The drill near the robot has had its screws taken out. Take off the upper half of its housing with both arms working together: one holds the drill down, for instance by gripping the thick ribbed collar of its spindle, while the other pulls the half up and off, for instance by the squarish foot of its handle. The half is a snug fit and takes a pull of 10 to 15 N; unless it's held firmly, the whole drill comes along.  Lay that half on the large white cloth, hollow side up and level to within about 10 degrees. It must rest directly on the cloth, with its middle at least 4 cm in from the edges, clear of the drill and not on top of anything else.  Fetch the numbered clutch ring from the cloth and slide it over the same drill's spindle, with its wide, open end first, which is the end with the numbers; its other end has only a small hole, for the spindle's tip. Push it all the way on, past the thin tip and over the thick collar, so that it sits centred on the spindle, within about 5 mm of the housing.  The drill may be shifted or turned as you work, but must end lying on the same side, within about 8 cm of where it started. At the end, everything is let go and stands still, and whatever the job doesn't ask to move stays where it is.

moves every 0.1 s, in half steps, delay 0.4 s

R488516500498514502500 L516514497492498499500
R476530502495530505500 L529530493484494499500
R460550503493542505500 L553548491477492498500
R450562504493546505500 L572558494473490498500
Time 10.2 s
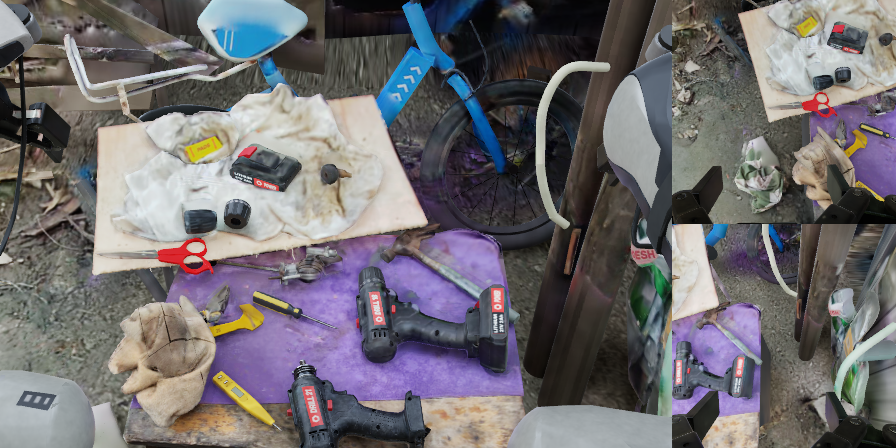C542 R588632412503587549599502490088e556588263 L407633426504588547600500493088e412586275

R463552506497536505500 L566548497477492498500
R465554508497534505500 L571550499479494497500
R465554508499534506500 L575550498479494497500
R457558509497536509500 L580552495479494495500
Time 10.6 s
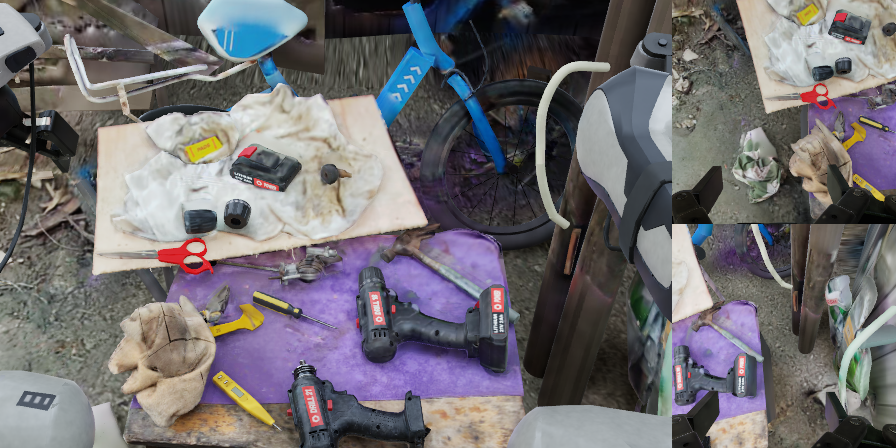C542 R583638412508589545597503475088e554588264 L411638424502592540600499496088e413584277

R451566510497536509500 L586556494479494497500
R449570510497536507500 L588558494481492497500
R447572511497534507500 L590560493481492497500
R461552510499526506500 L571544499485494496500
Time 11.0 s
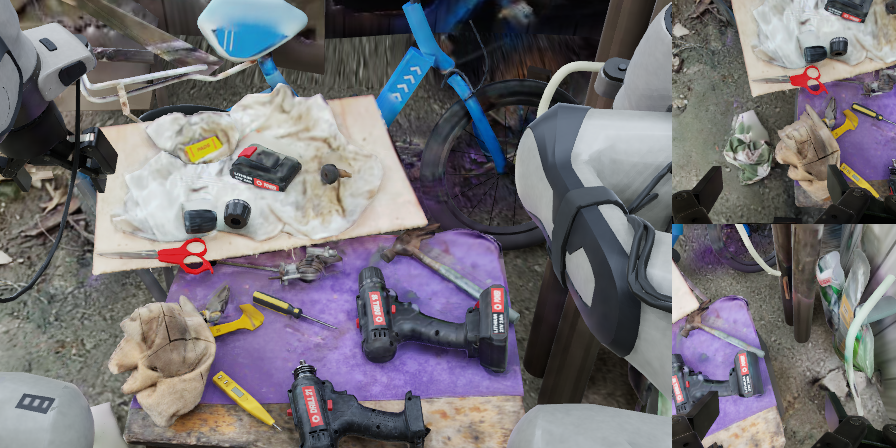C542 R576646412514590540591504459088e550587265 L420646424501595531600499499088e413579282

R457552511499526506500 L571544501487496496500
R451556512499528508500 L574544504487494496500
R443566511497532509500 L585550502487494496500
R455554511497524507500 L572538504489494496500
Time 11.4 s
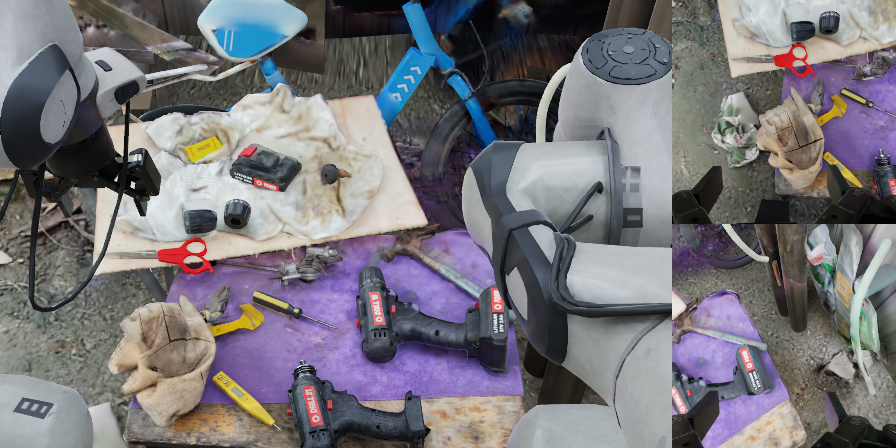C542 R569657412519592535584504445088e547585268 L431655421500597522600499502088e413575287

R453556512497524507500 L576542506487496496500
R451556512497526509500 L580544505485494496500
R445560513498532511500 L588550506485494494500
R456546513497524509500e472474549 L576540508487494496500
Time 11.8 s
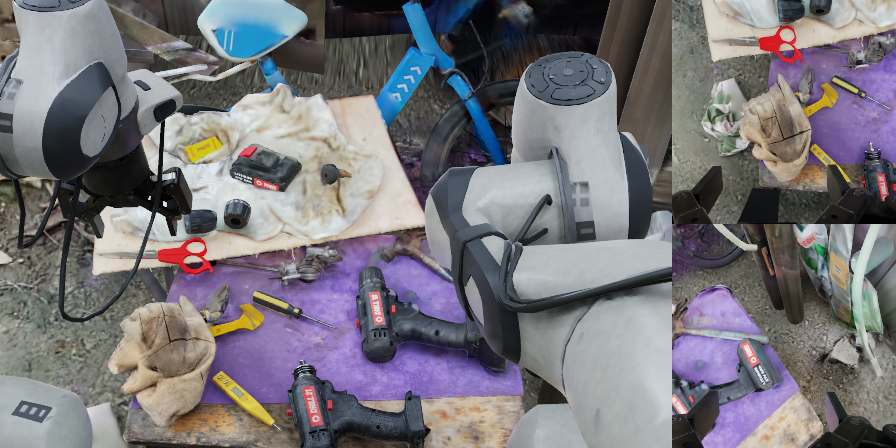C542 R562665412522592531576504435088e545581273 L440662420500599517600499504088e414571293

R455544511497526509500e470474552 L578544507487494496500
R455544509497528509500 L582548505485494496500
R451550508497532509500 L590554504483494495500
R459540507497526509500 L576542504485494494500
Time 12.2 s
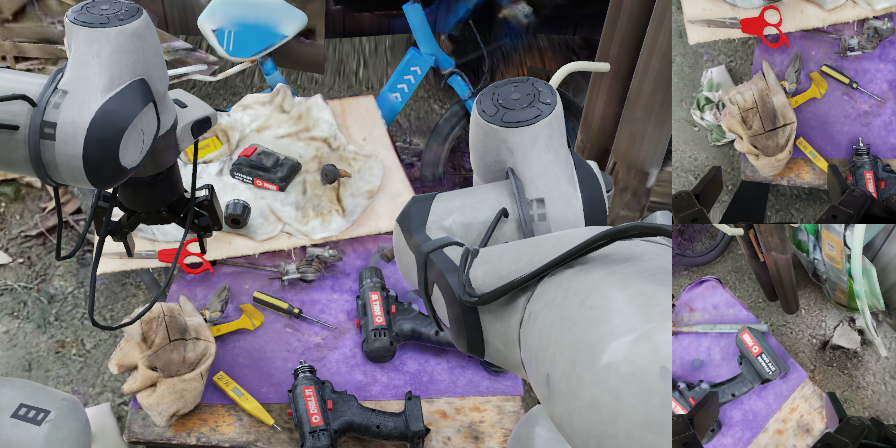C542 R556674412523593527567505426088e543578278 L448669418501599511600499506088e415567301

R451546500497528509500 L576548504483494495500
R446552491496532511500 L578554503483492495500
R443554487495532509500 L579556501483492495500
R440558477495534509500 L583562499481492495500
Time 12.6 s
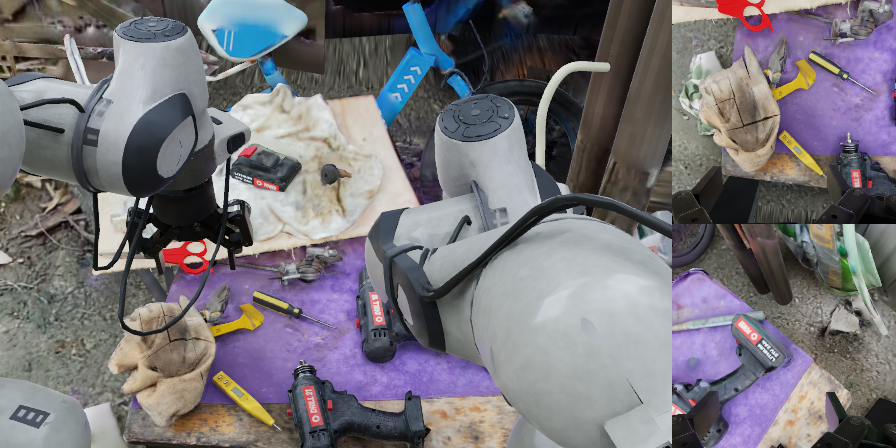C542 R550681411525594522556504417088e539575284 L458677417501600503600499509088e418562312

R437560472496536511500 L583564499479492495500
R438558470496536511500 L579562499479490495500
R439558463496536511500e481494532 L577562500479490493500
R439558459496536511500e481496530 L577562498479490493500
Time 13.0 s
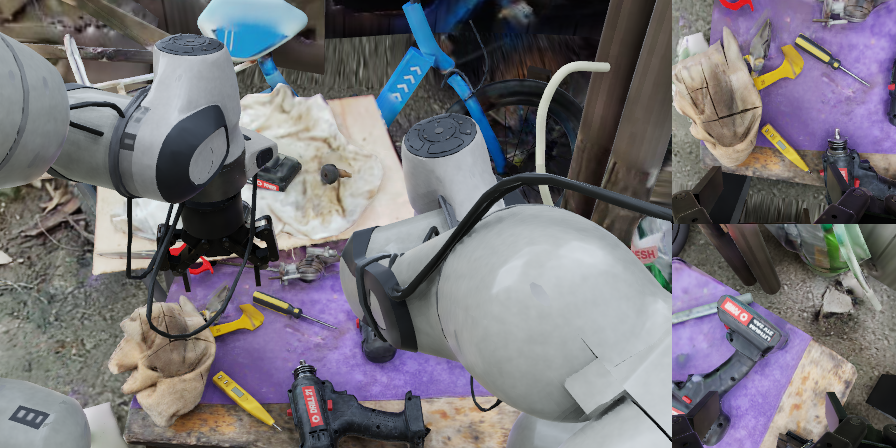C542 R544688408526595516544503411088e538573289 L464684416501600497599500511088e420560323

R440558457495536509500 L574560496479490493500
R442558453495536509500 L572560494481490495500
R442556453495534509500 L568556495481492495500
R447550458495530509500 L562552496483492495500
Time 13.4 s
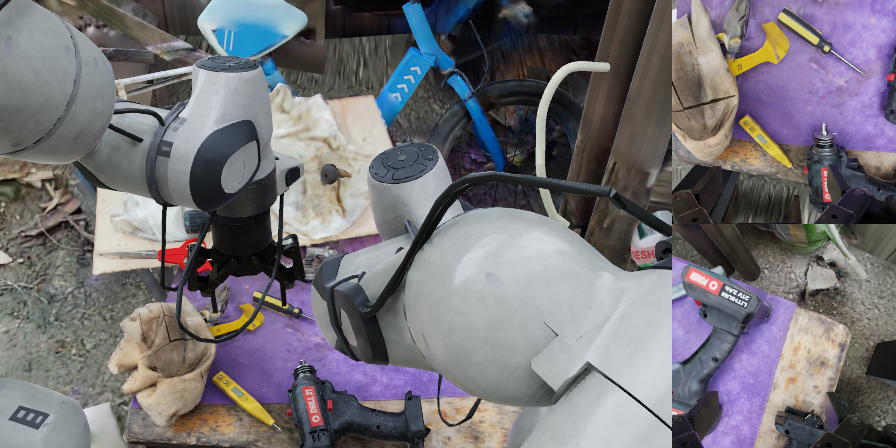C542 R535697401525596510529502404088e536572292 L472693415502599487599500515088e423559337

R454542465497526509500 L554544497487492496500
R466528479497520509500 L543530501491494495500
R476516492499514508500 L541526501495496497500
R484508503499510506500e489502510 L538524500
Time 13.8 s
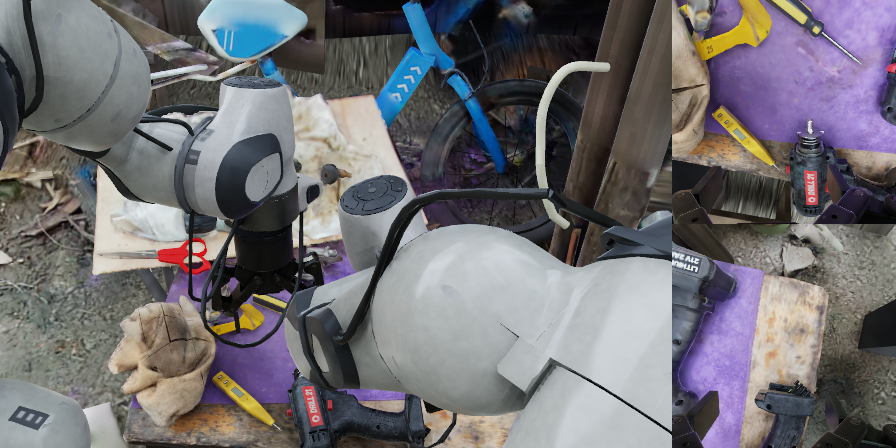C542 R528706392524597503512501401088e534571295 L479702413503597477598501518088e426561350

R487504506501506506500e488504504 L536522500
R489502508501504504500 L534522498
R491500508 L531522501
R495500507 L529520501
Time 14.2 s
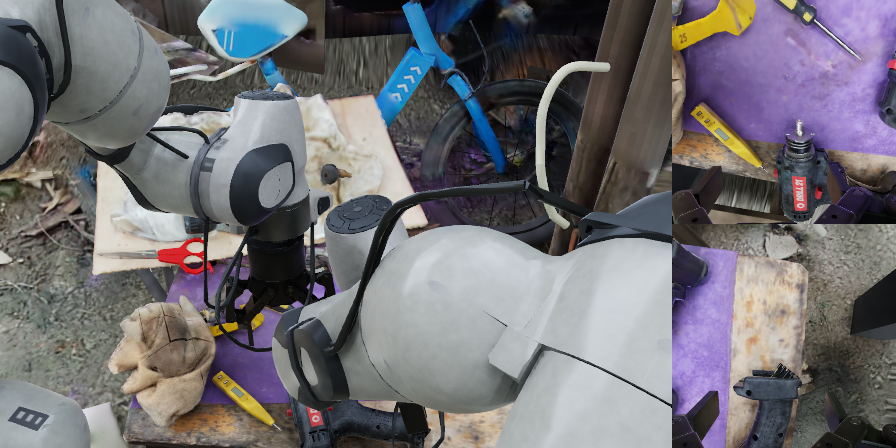C542 R525709389523597501507500400088e534571297 L482706412504597475598501519088e427562356

R497500505 L529520503
L527520504
L525516504
L521512505
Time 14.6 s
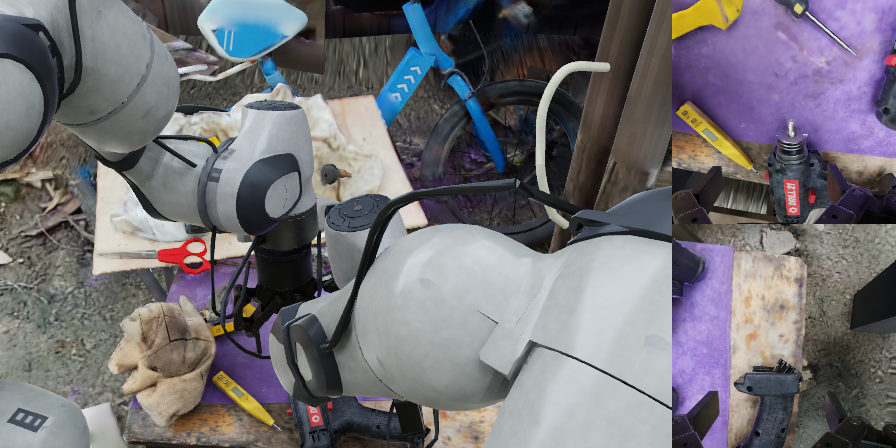C542 R524709390522598501505500400088e533571297 L484709411505597475598500519088e428563359

L517508507
L515504508
L515504508
L513504506
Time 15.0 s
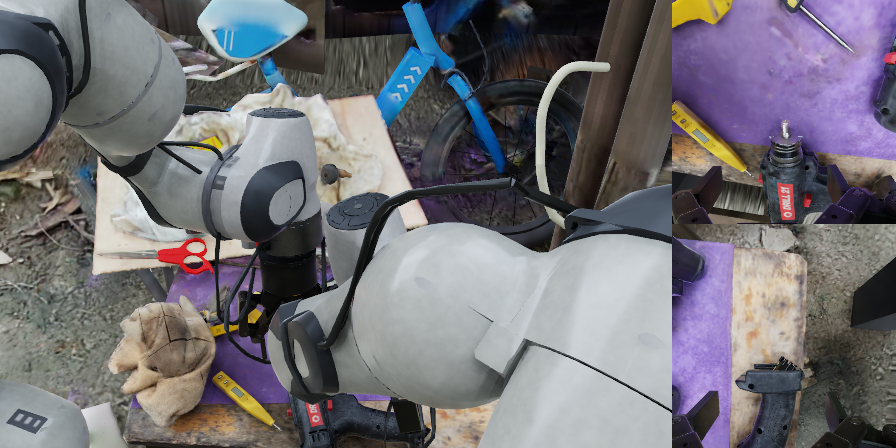C542 R524709390521598501505500400088e533571297 L486711410505596474598500520088e429564361

L509504505
L503504504
hold
hold
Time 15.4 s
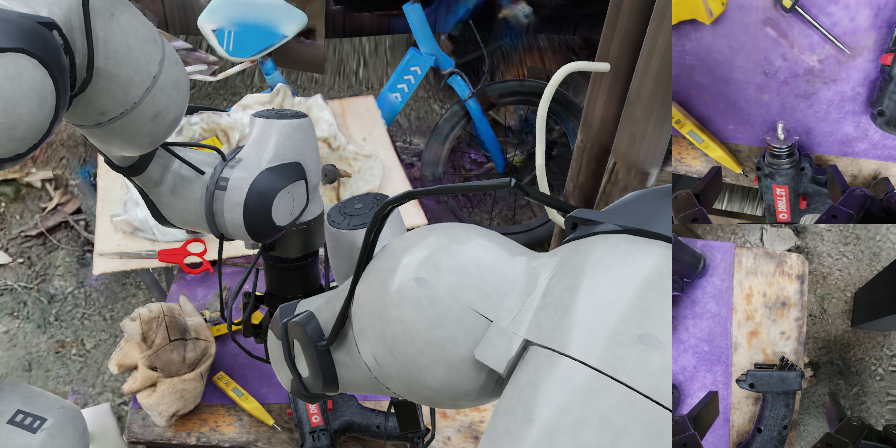C542 R524709390521598501505500400088e533571297 L487711411506597475598500520088e429564362

hold
L496498501
L496498501
L496498501
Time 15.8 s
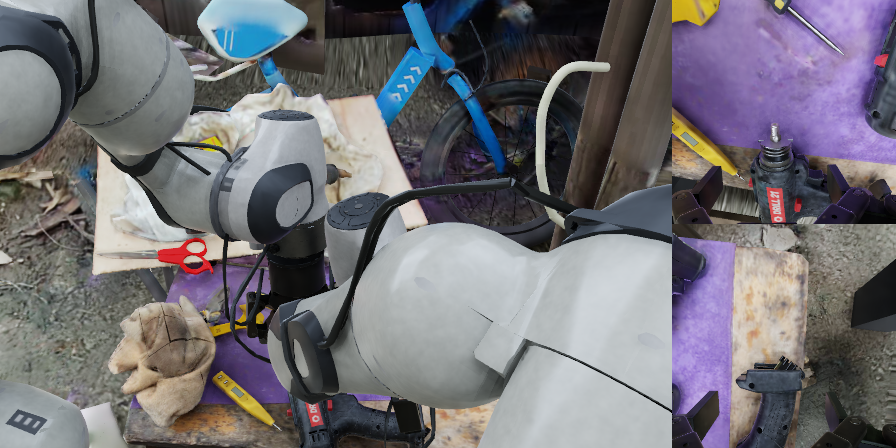C542 R524709390521598501505500400088e533571297 L488712411505597475598500520088e429564363

L496498501
L496498501
L496498501
L496498501
L496498501
L496498501
L496498501
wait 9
R507512503 L498510500489500498480
R511524508 L498522502481500495480
R514536510 L498536502471500495461
R509544507 L509546503464500492477
R498540498495500505500 L519544503468500489481
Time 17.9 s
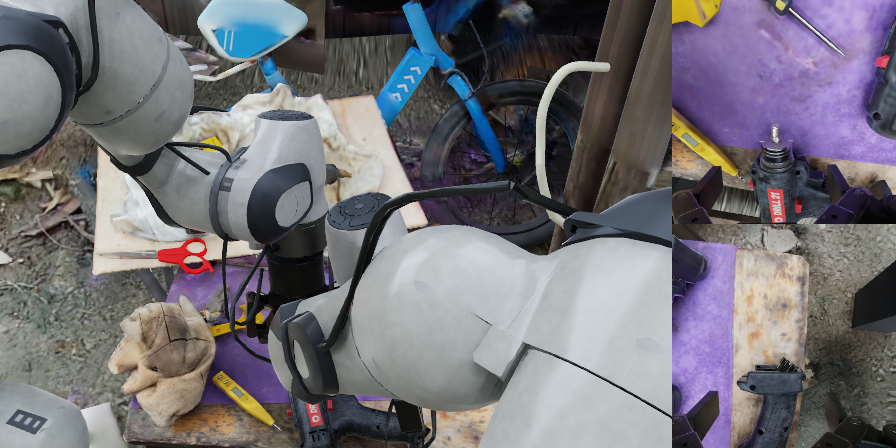C542 R524709391521598502505500400088e532571297 L488712412505597475598500520088e429565364

R485538492493500507500 L526548500476500490500
R476536488491500510500e504480562 L530544495482500491500
R473536486491500510500 L529538489487500492500
R471534486491500510500 L527532490491500493500
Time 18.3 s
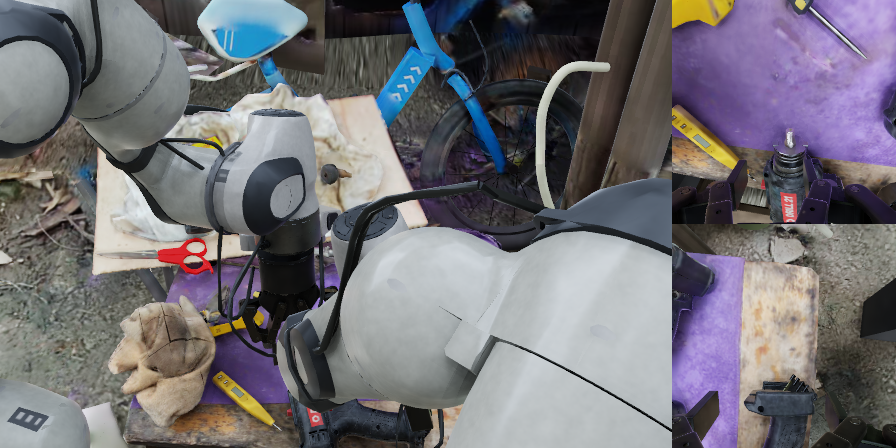C542 R529713394525597505506504400088e528572301 L484715412505593465598502521048e429567369

R470526489494500511500 L525526494493500493500
R468524491494500511500 L525528494495500493500
R466524489494500511500 L525532492495500493500
R466522489492502511500 L525534490495500493500
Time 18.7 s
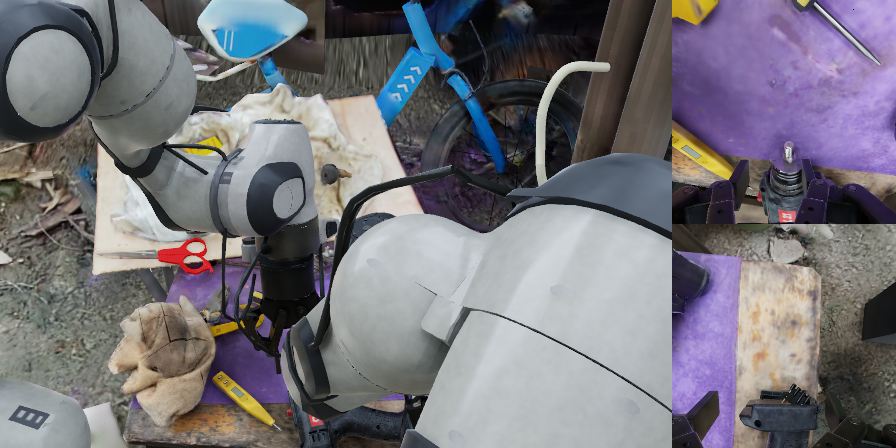C542 R530717393526596504506503400088e526572305 L485719411506592461598502521049e430570375

R464518490492502511500 L523532490493500493500
R462514490494502513500e510486535 L523528490495502493500
R458510493494500513500e513486528 L521524491495502495500
R460508492494500513500 L521522492495502495500
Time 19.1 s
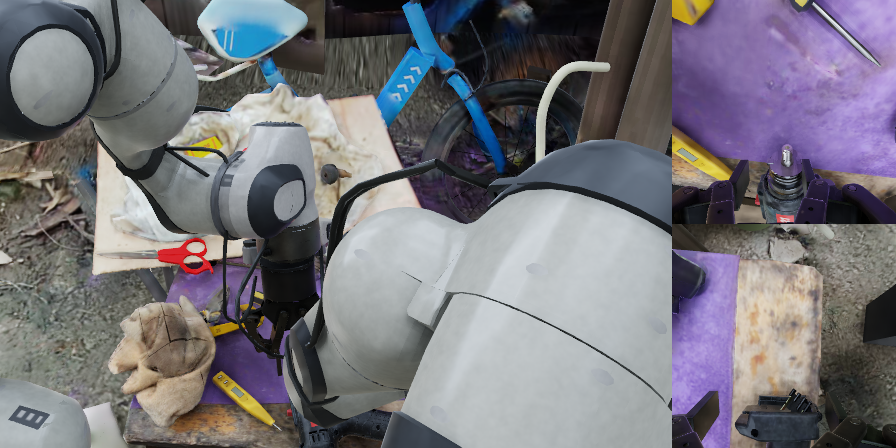C542 R531719393527596504506503400088e525572307 L485721411507592461598502521049e430570376

R463506494496500511500 L521520492495500495500
R463504496496500511500 L519518495495500495500
R467504495495500509500 L520516497495500495500
R475504494495500509500 L518512499495500495500
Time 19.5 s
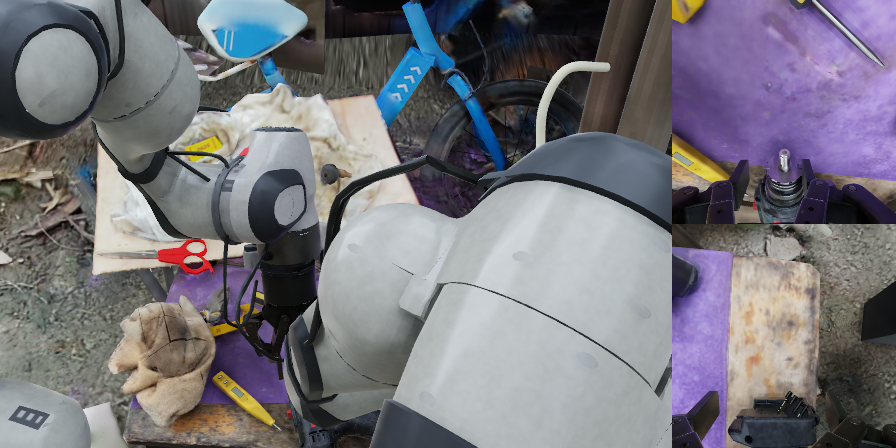C542 R531720392525597503505502400088e525572308 L486722411507592461598502521049e430571377

R485504494495500505500 L512506502
R493502495 L507500503
L502496502
R504500499 L500494500
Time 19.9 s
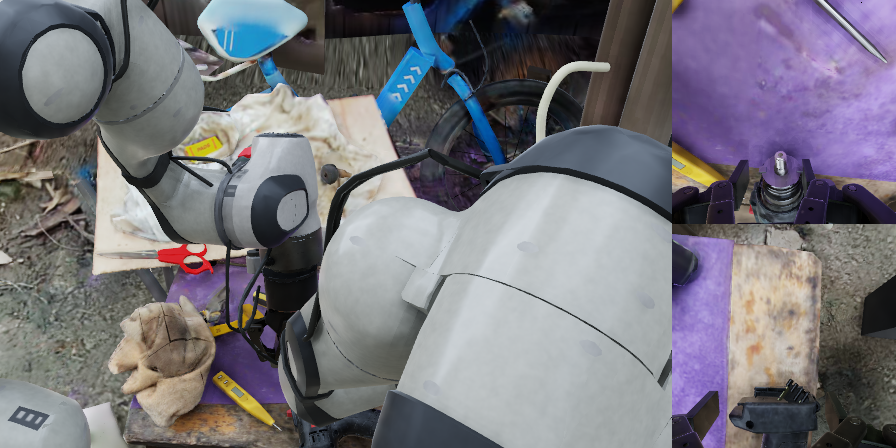C542 R527720392522598502505501400088e526571310 L488724410508591459598501520049e431573379

R506498501 L498494498
R507498503 L497494496
R507498503 L495494497
R507498503 L495494497
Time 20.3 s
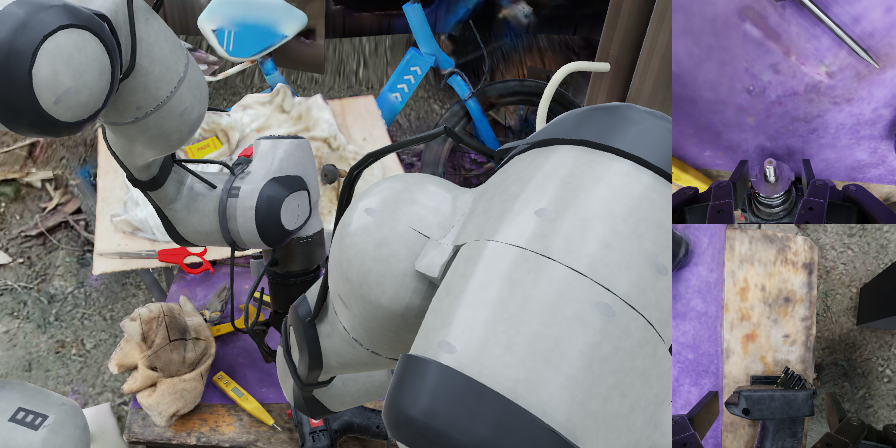C542 R525721392520598500505499400088e527570312 L489725411509590458598500521049e431574381

R509498503 L495494497
R509498503 L495494497
R507498503 L495494497
R507498503 L495494497
R507498503 L495494497
R507498503 L496494499
R507498503 L496496499
R507498503 L498496498
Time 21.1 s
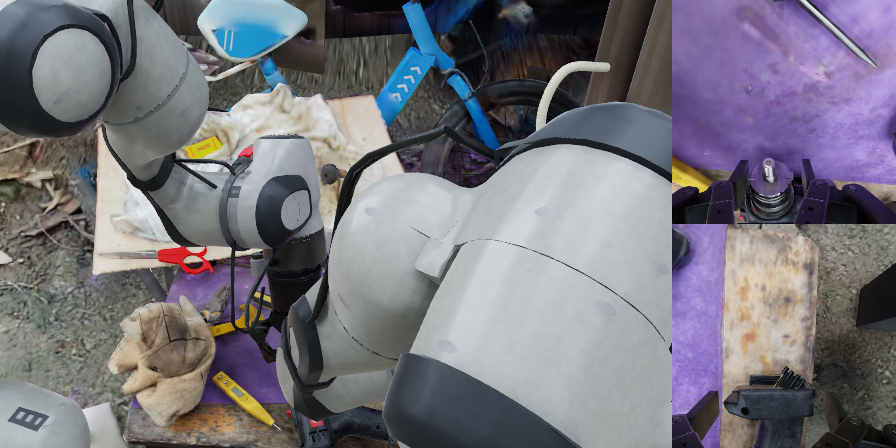C542 R525721392520598500506499400088e527570312 L489725411509590458598500520049e431573380

R504498501
L497500496
L497502496
L497502496
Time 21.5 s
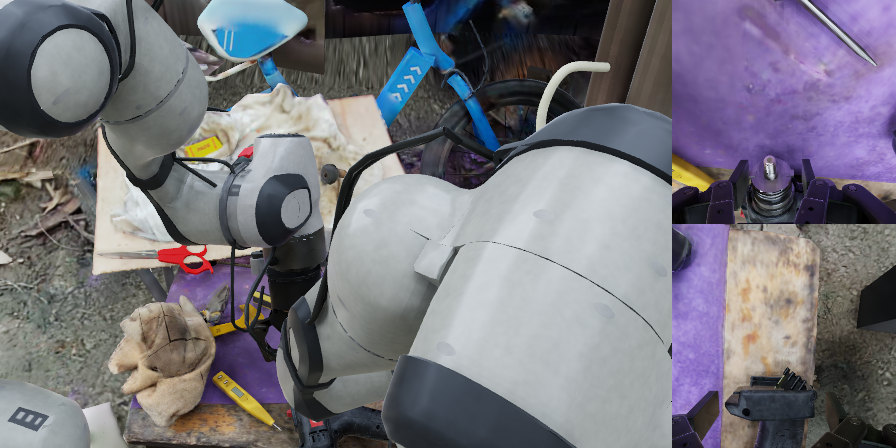C542 R526721392521598501506500400088e526570312 L489724411509590458598500520049e431573380

L498502498
hold
hold
hold
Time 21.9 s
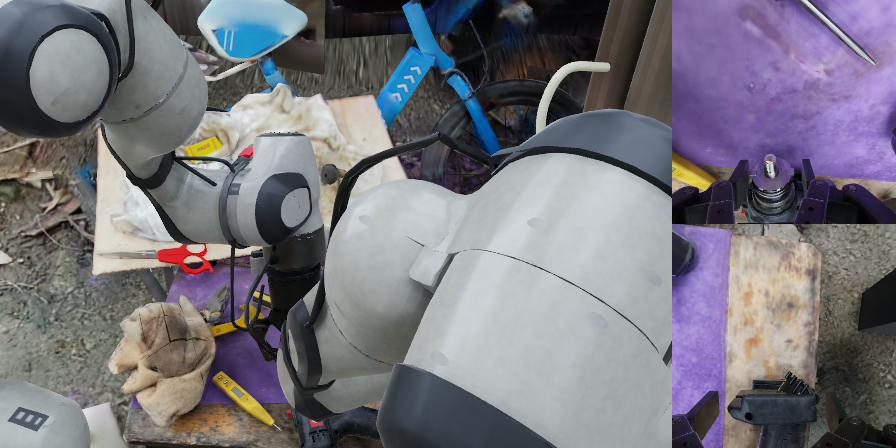C542 R527721392522598501506500400088e526570311 L488724410509590458598500520049e431573380

R498500498500502502489 L500500502502500500493
R498500498500502502489 L500500502502500500493
R498500498500502502483 L500500502502500500487
R498500498500500502493 L500500502502500500493
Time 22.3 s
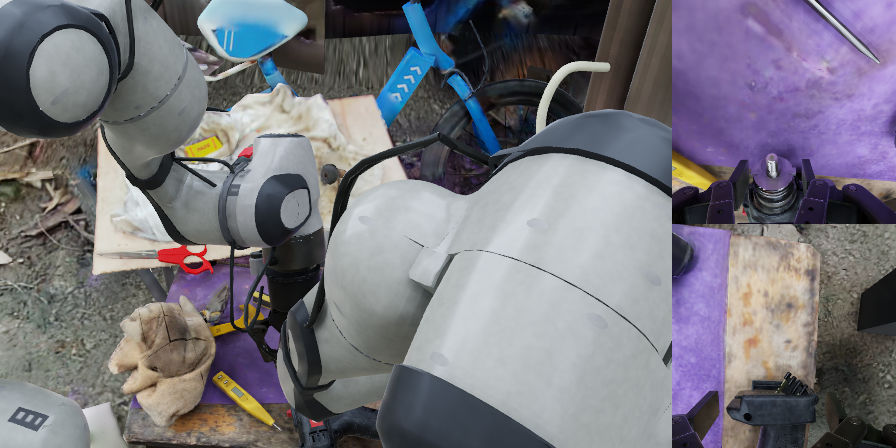C542 R527721392522598501506500400088e526570311 L488724410509590458598500520049e431573380

R496498499500500502460 L500502502502500500460
R496498499500500502460e496504490 L500502502502500500465
R496496499500500502460e498504486 L500502502500500500466
R496494499500500502460 L502502502500500500467
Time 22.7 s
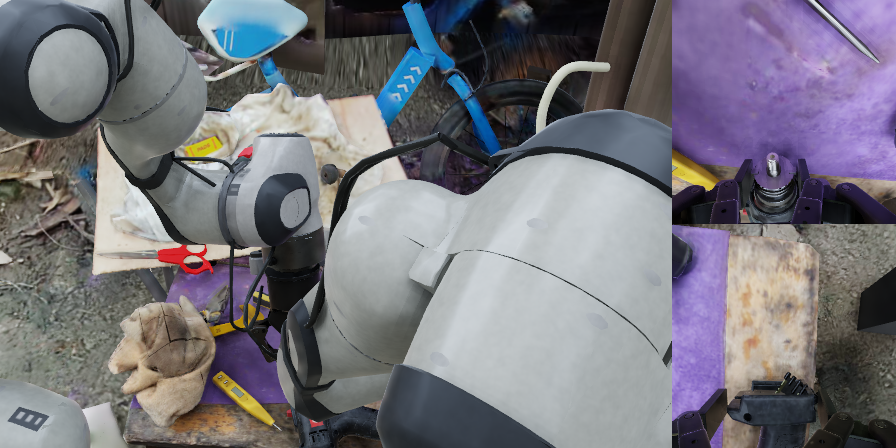C542 R527721392522598501505500400071e526570311 L488724410509590458598500520036e431573380

R496490499 L502502502500500500467
R496488501 L502504502500500500467
R498482502 L503502504
R499480504 L503502504
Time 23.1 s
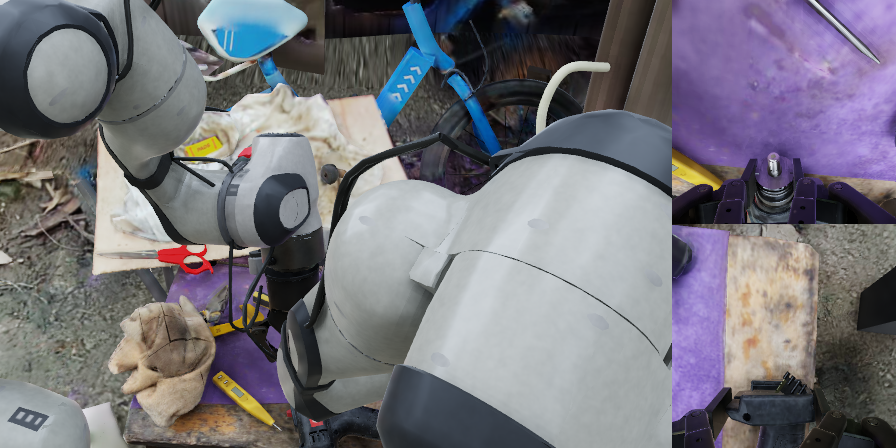C542 R527720392522598500505499400070e526570311 L488724410509591458598500520033e431573379

R499474504 L503502504
R501468506e496518440 L503502504
R503462506e499522429
R505456505
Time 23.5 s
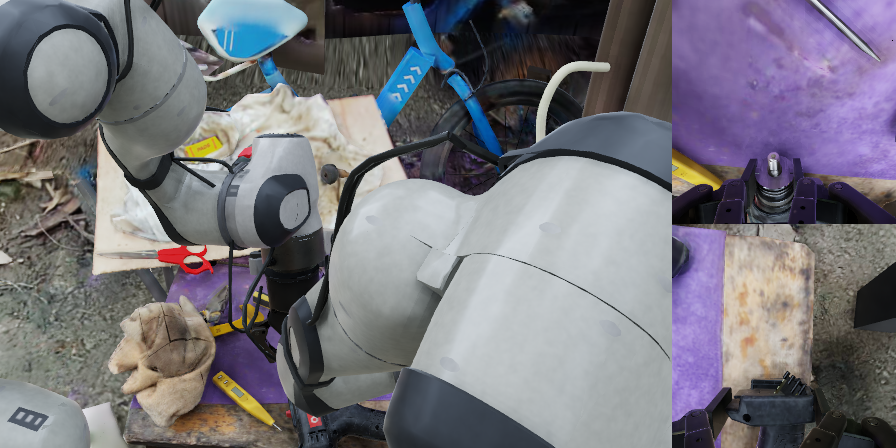C542 R526719391521598499504498400070e527570309 L488724410509591458598500520033e431573379

R512448500
R518444499 L500500502
R518448499 L500500502500498500516
R518456499 L500500502500498500516
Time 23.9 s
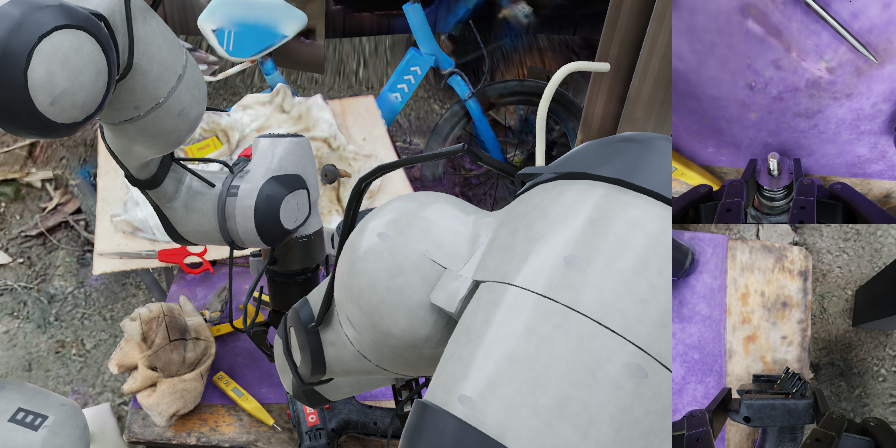C542 R525715391520598499504499400070e529571304 L488724410509591459598500520033e431573379

R516460501498500512490 L499490506500498500518
R516462501492506526490e516504475 L498478512498500500512
R515462504488510536490e519492495 L484460529506502489500
R511466506485512543490 L471442545513506478500
